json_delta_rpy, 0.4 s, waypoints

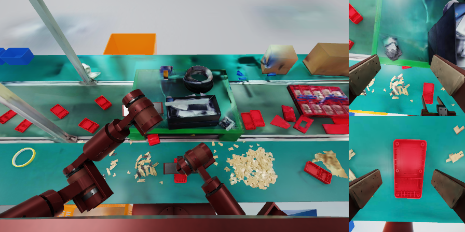R 264 -28 50, 21 1 -98, 3 -100 -1, 74. L 451 115 239, 42 4 -91, 9 -100 0, 74. Base. Head 0 57. Camera 82 1 798, 54 -1 -84, 0 -100 0

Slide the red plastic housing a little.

{"right": {"position": {"x": 3.3, "y": -1.4, "z": -20.2}, "rotation": {"roll": 0.2, "pitch": -0.4, "yaw": -0.9}}, "base": {"forward": -0.1, "left": -0.2, "turn_left": 0.0}, "head": {"pan": 0.0, "tilt": -0.1}}
